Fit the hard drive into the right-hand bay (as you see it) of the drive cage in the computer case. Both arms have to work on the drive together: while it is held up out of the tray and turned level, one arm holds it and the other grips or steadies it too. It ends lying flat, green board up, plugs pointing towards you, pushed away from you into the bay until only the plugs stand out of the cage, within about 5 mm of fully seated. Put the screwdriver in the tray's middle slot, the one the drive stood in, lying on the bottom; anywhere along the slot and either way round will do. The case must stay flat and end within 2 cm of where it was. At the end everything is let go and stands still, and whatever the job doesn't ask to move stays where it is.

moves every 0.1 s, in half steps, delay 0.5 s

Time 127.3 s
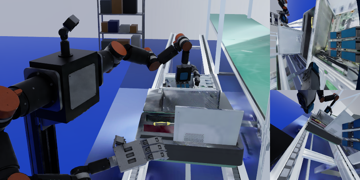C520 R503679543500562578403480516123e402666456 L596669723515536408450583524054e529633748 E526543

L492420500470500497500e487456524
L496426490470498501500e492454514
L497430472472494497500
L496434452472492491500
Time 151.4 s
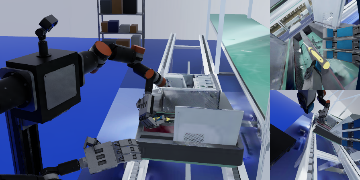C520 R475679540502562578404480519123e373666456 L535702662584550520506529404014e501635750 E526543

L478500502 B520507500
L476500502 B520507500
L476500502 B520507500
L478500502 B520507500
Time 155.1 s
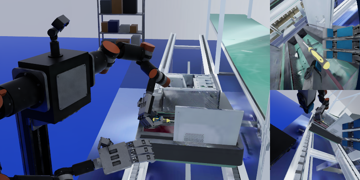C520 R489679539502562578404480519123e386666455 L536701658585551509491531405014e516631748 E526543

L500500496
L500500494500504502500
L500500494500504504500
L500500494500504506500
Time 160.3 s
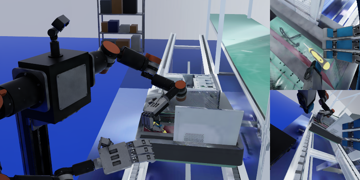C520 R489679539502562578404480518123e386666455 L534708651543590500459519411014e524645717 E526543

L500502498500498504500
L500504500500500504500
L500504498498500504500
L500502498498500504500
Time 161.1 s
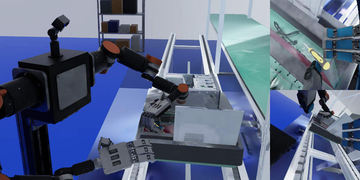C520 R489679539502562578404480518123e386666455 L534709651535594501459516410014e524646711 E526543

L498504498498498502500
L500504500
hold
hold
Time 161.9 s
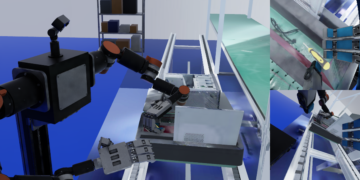C520 R489679539502562578404480518123e386666455 L533711652532595501459515410014e523647709 E526543

L498502504
L498502504500502498500
L498502504498502496500
L498502504
L498502506500502498500
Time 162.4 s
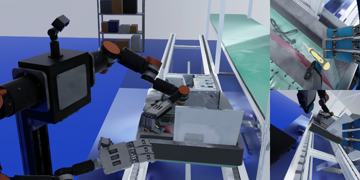C520 R489679539502562578404480518123e386666455 L533711652532595500459514410014e523648709 E526543

L498502504
hold
hold
hold
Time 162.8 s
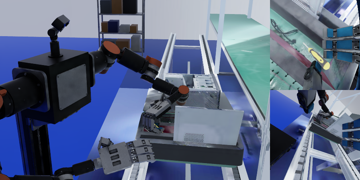C520 R489679539502562578404480518123e386666455 L533711652534594499458514410014e523648710 E526543

hold
hold
L500498500500502500507
L500498500500502500507
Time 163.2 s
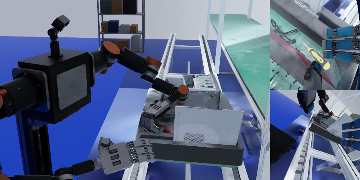C520 R489679539502562578404480518123e386666455 L533712653534594499457515411015e523648711 E526543

hold
hold
hold
hold
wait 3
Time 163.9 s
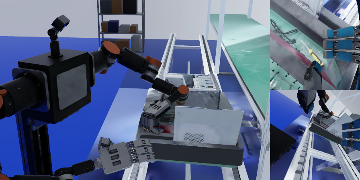C520 R489679539502562578404480518123e386666455 L533712653534594499457515411017e523648711 E526543

hold
hold
L500500500500500500507
L500500500500500500507
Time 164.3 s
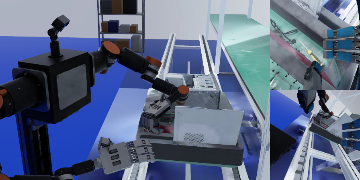C520 R489679539502562578404480518123e386666455 L533712653534594499457515411017e523648711 E526543

hold
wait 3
L500500500500500500505
L500500500500500500505
hold
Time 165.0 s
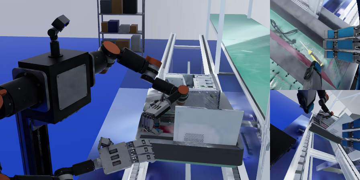C520 R489679539502562578404480518123e386666455 L533712653534594499457515411021e523648711 E526543

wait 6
L498478500500500500505
L496458500500500500505
L488434496498500498514
L476416490500500500512
L458414488500500500521
L446414484498500498517
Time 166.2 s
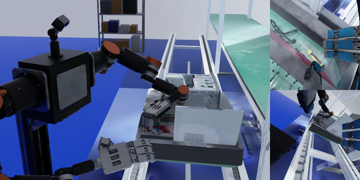C520 R489679539502562578404480518123e386666455 L532708653534594499457515411026e523647713 E526543

L436420486498502498524
L432424486498502498517
L462458492500500498508
L492490498
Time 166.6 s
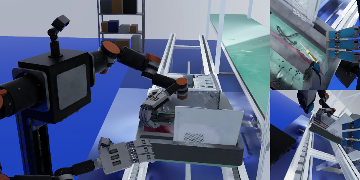C520 R489679539502562578404480519123e386666455 L525691650534594499457515411049e524643719 E526543

hold
hold
hold
hold
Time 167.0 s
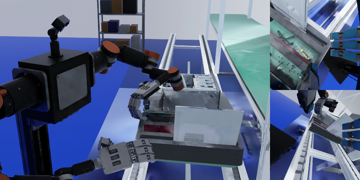C520 R489679539502562578404480518123e386666455 L515679648535594499457515411068e524640724 E526543

hold
hold
hold
hold
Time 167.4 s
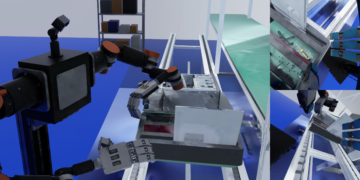C520 R489679539502562578404480518123e386666455 L515679648535594499457515411068e524640725 E526543

hold
hold
hold
hold
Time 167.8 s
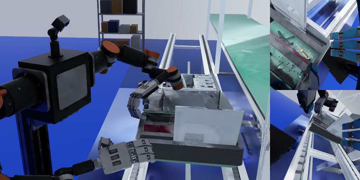C520 R489679539502562578404480518123e386666455 L515679648535594499457515411068e524640725 E526543

hold
hold
hold
hold
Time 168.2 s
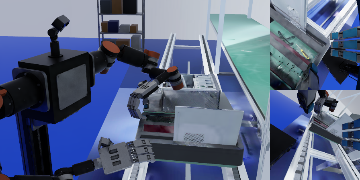C520 R489679539502562578404480518123e386666455 L515679648535594499457515411068e524640725 E526543

done
